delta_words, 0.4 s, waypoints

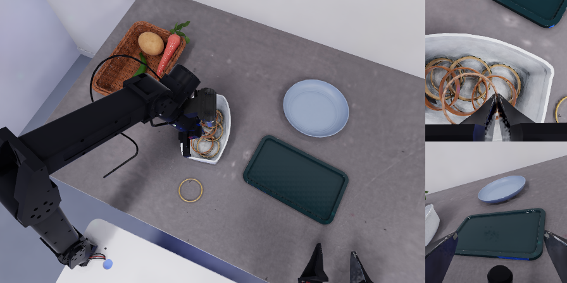R 262 646 -5, 13 18 97, 93 32 -18, 88. L -33 677 288, 42 91 1, 1 1 -100, 2. Camera 784, 0 93 36, 100 0 0

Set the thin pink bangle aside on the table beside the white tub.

L left 45 down 24 near 112 tipaway 1 ccw 6 tipright 1 close 2
